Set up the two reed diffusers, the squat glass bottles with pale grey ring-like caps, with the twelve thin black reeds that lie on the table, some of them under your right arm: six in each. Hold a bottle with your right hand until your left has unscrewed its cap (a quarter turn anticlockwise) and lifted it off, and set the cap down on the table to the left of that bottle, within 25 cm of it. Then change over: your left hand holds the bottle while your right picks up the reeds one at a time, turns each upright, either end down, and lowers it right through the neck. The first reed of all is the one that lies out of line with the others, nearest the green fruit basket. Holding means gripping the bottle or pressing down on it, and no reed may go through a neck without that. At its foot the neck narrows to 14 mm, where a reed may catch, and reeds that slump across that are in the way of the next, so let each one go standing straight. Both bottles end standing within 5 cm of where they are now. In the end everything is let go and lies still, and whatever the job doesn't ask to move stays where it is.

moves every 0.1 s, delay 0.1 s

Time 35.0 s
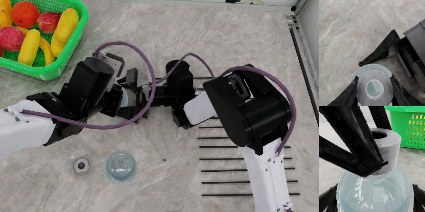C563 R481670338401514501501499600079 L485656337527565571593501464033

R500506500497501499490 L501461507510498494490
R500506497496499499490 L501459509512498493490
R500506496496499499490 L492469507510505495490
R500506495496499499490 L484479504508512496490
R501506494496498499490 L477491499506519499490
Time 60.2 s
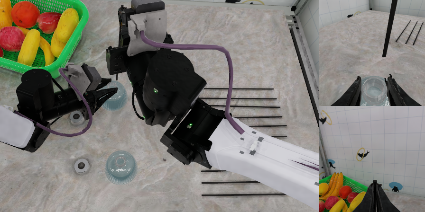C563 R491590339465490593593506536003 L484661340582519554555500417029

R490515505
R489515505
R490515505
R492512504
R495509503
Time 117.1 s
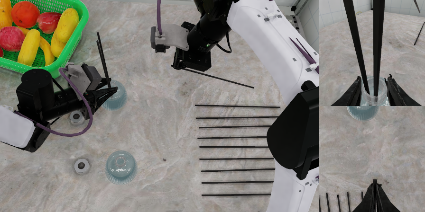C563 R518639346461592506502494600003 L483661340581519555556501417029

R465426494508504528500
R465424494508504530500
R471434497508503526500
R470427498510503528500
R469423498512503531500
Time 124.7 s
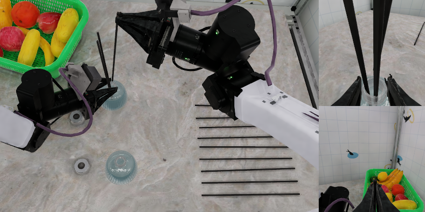C563 R489594337405488530531496595003 L483661340581519555556501417029

R497508504
R497508504
R497509504
R497509504
R497509504
R497509504
R497509504
R498508503
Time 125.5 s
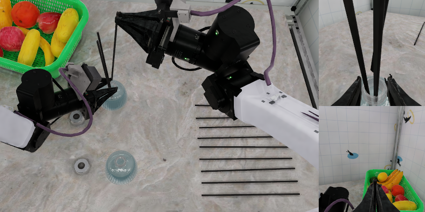C563 R489594337405488530531496595003 L483661340581519555556501417029

R498504501
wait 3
R499504502499500500500
R497509504498500499500
R497514505497500499500
R497515506497500498500
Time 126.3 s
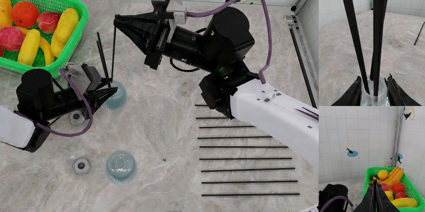C563 R488598339405490530531497595003 L483661340581519555556501417029

R497514506497500499500
R497514506497500499500
R497515506497500499500
R497514505497500499500
R497513504499500498500
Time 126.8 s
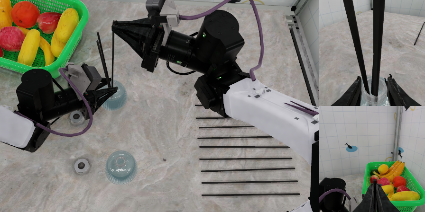C563 R486603341405493531531500595003 L483661340581519555556501417029

R497512503501500497500
R497513503503500496500
R497514503504500496500
R498514504502500496500
R499513505502501497500
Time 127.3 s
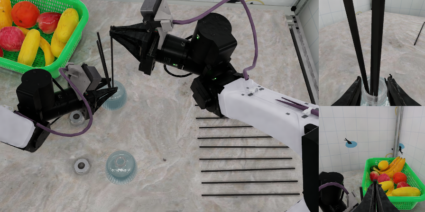C563 R485608342405496530530499595003 L483661340581519555556501417029

R501511505
R501511506501501498500
R502511506
R502510506501501498500
R502506505
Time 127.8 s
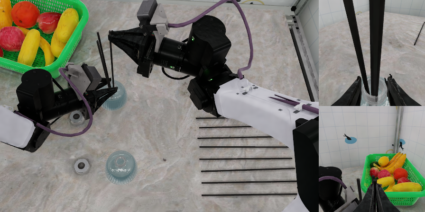C563 R484613343405499530530501595003 L483661340581519555556501417029

R503503504
R503501504
R503501504
R503501503
R503501503
R503501503
R503501503
R503501504
R502501503
R501501502
hold
R501501502
hold
R501500502
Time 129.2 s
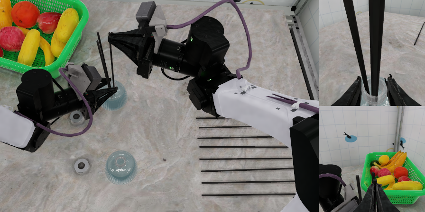C563 R484614343404499529529500596003 L483661340581519555556501417029

R501499502
R501499502
R501499502
R501499502
R501499502
R500504503501501499490
R500509504501501498497
R500510504
R500508505
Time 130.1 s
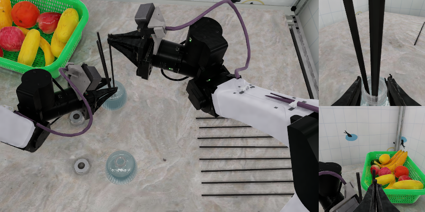C563 R483615343404500528528499596003 L483661340581519555556501417029

R501507505
R501507505
R501507505500502498514
R501507505500502498511
R501507504499502498507
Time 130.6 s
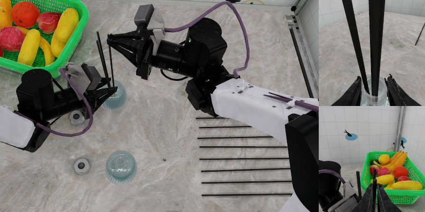C563 R483616343404500529529495596014 L483661340581519556557501418029

R501503502497501500500
R501501501495500501500
R501501500495500501500
R514483492494500502500
R527466483494500503500
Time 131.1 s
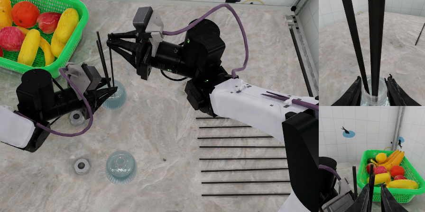C563 R483617344405500530530493595013 L483661340581519556557501418029

R535466479493499498500
R536471474493497493500
R530490473490494488500
R526508474487492484500
R525512475486492483500
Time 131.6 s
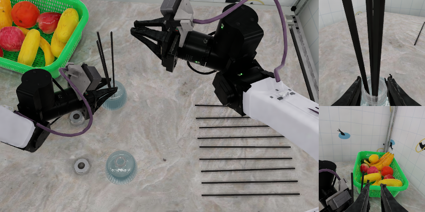C563 R496606343406505535534487593013 L483661340581519555556501417029

R525507473487492483500
R525502470488492484500
R525501468488491485500
R526504467488492485500
R527508466487492484500
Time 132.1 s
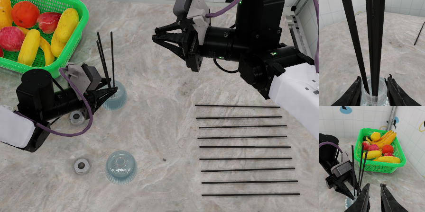C563 R508609341410531532528483595013 L483661340581519555556501417029

R527513465486492482500
R527515466486492481500
R527527470485493478500
R528541475483495475500
R527552478482496473500
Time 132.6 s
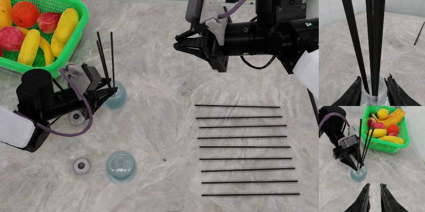C563 R518613338419553526516478596013 L483661340581519555556501417029

R526554479483497473500
R526550480484497473500
R525547482485498474500
R524545484486498474500
R524545484487498474500
